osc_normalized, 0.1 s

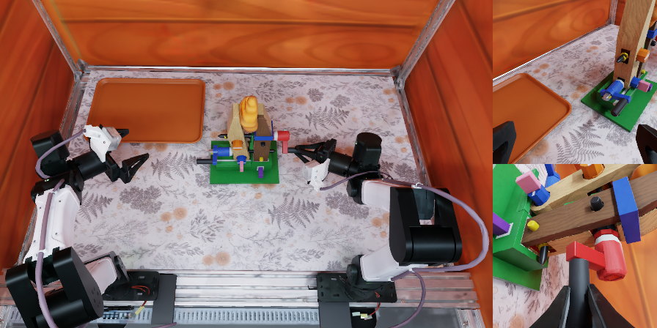R 340 -161 141, 48 85 -24, 42 2 91, 14. L 302 263 220, 64 -72 -26, -75 -66 -4, 86. Camera -146 5 957, 48 -2 -88, 0 -100 3

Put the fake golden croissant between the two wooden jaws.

[0.000, 0.000, 0.000, 0.000, 0.000, 0.000, 1.00, -0.003, 0.019, -0.003, -0.004, 0.002, 0.013, -0.90]
